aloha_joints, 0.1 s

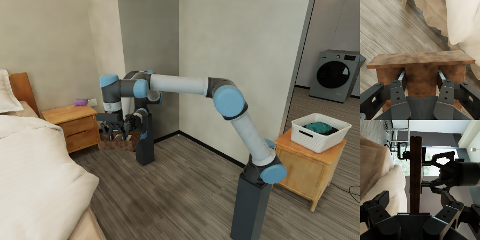R joints -134 -38 82 -227 -96 -90, 521 87 809, 77 64 7, -5 -4 100, 85. L joints -225 -56 51 -85 -90 -87, 613 183 837, 0 0 -100, 67 -74 0, 47. Camera 977 1015 1338, -61 -67 -42, -74 67 0
[-3.921, -0.969, 0.886, -1.482, -1.568, -1.514, 0.56, -2.346, -0.665, 1.429, -3.969, -1.671, -1.576, 1.00]

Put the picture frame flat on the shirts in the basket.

[-3.760, -1.058, 0.971, -1.479, -1.548, -1.536, 0.08, -2.346, -0.665, 1.429, -3.969, -1.671, -1.576, 1.00]
